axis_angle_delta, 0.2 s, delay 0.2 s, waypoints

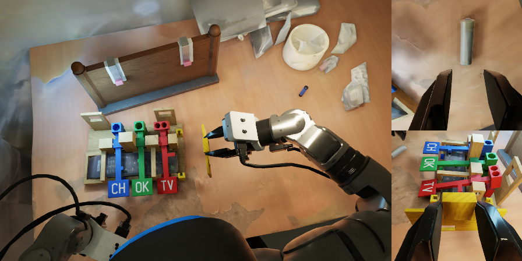R 238 -111 122, 29 83 -47, 95 -30 5, 29. L 176 169 44, 0 0 -100, -67 75 0, 30. Camera 90 -14 687, 32 -14 -94, -40 -92 0

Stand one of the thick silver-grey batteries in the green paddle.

right position: 1.2 1.4 -0.3; rotation: 0.91 0.23 -0.34 5.7; gripper: 0.0
left position: 0.0 0.0 0.0; rotation: 0.12 0.74 0.67 0.2; gripper: 3.0
